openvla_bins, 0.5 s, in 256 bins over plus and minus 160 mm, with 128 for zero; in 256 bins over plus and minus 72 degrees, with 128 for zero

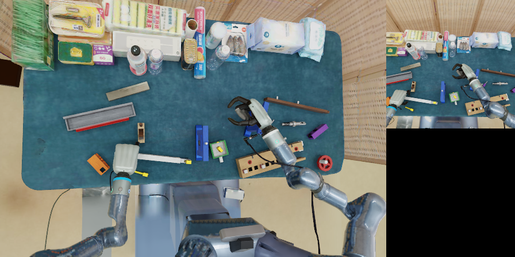R 129 -55 800, -100 1 6, 0 -100 5, 35, tips -19 95 119, -36 122 141, -40 78 98, -55 78 85, -68 79 71. L -225 106 886, 5 7 100, 13 -99 6, 43, tips -5 93 124, 12 126 148, 17 79 86, 33 80 75, 51 81 70. Camera 948, 20 -4 -98

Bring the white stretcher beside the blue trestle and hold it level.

128 128 128 128 128 128 102 128 128 128 128 128 128 128 128 128 128 128 128 128 128 128 128 128 128 128 129 127 0 126 132 120 128 118 125 128 128 128 128 128 128 128 128 128
